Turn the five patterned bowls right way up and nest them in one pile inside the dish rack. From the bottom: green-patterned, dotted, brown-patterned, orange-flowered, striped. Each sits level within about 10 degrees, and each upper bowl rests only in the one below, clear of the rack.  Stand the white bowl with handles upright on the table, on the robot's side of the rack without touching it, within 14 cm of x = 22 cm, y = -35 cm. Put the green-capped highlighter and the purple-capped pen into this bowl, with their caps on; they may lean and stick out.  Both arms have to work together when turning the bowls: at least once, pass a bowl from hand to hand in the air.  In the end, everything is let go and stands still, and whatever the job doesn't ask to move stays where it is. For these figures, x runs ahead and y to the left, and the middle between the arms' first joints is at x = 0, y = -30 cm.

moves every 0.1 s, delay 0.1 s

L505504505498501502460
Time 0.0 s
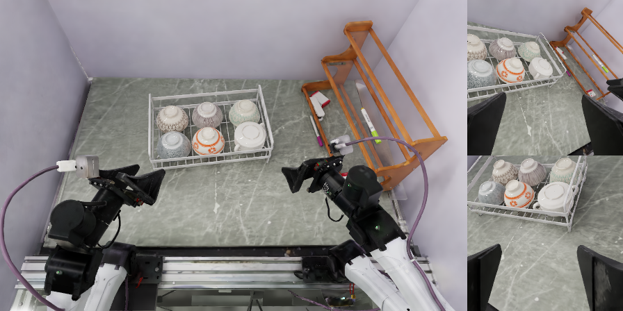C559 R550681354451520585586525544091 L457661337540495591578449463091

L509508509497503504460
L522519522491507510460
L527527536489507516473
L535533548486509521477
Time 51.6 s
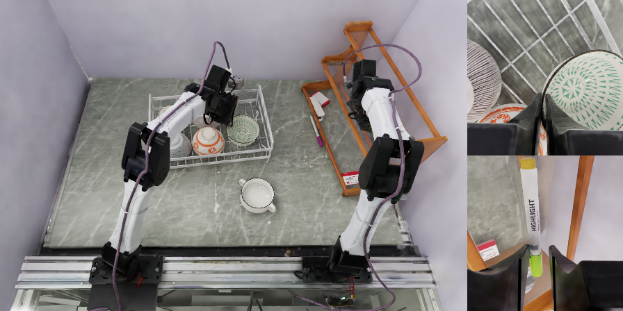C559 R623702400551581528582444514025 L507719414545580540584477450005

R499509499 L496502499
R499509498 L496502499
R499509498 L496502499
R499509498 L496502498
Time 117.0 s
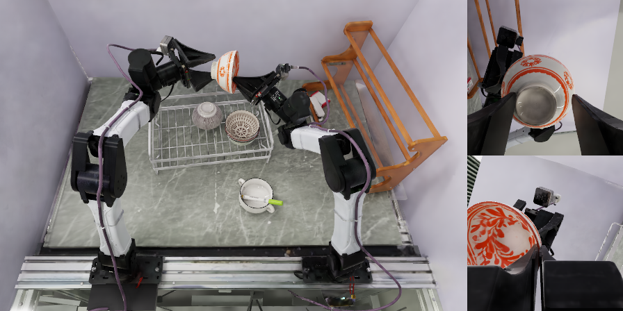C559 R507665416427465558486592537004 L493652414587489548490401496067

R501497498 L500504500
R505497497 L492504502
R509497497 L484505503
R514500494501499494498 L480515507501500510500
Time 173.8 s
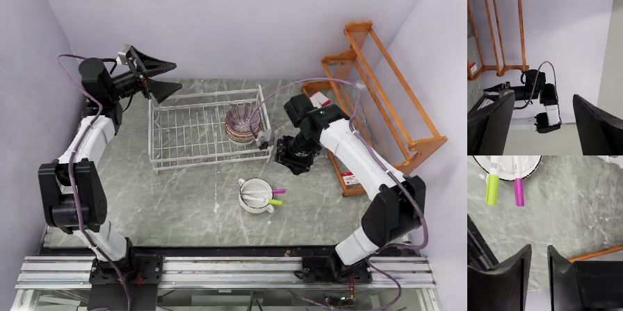C559 R553702360475597505518500598021 L469648399586493551492400499070

R497493500501499504500
R499497500
hold
hold
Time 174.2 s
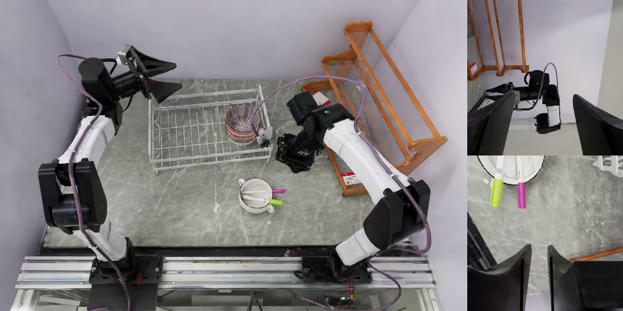C559 R552700359471596506517499599021 L469648399586493551492400499070

hold
hold
hold
hold
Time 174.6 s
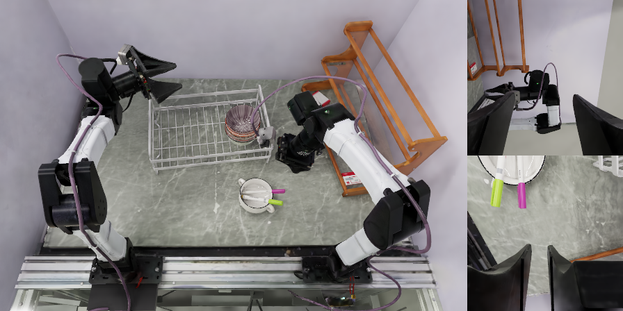C559 R552700359471595506517499599021 L469648399586493551492400499070

hold
hold
hold
hold
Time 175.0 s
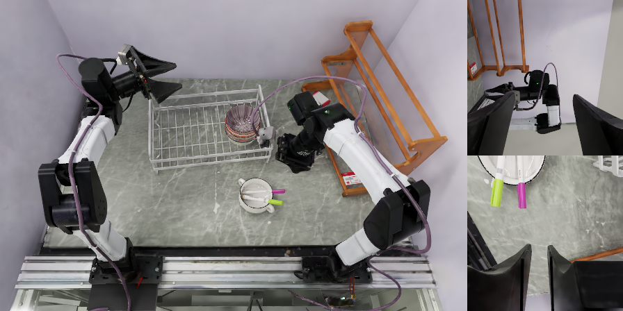C559 R552700359471595506517499599021 L469648399586493551492400499070

hold
hold
hold
hold
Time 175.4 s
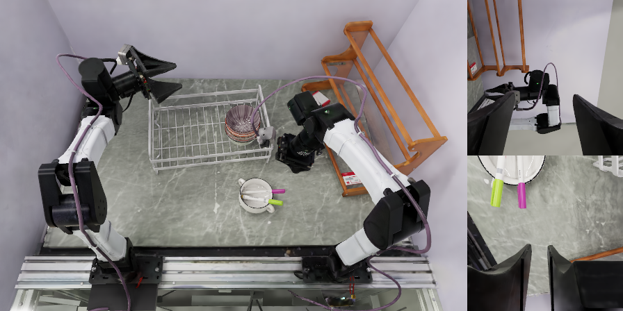C559 R552700359471595506517499599021 L469648399586493551492400499070

done
